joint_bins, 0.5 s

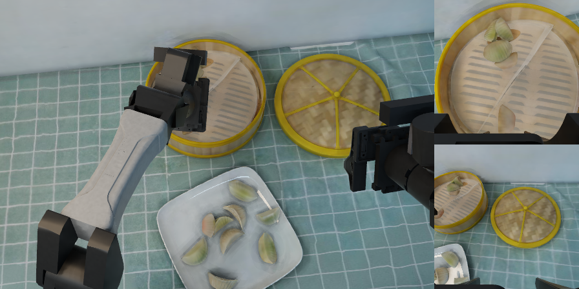R joints 10 69 64 -38 2 8, 319 -243 215, 73 9 -68, 6 -100 -7, 74. L joints -27 138 124 -44 -4 -12, 502 45 77, 51 -18 -84, -26 -97 5, 45. Camera 85 40 910, 40 -5 -92, -14 -99 0

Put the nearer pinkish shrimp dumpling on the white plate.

128 128 128 128 128 128 255 129 143 140 131 128 128 164
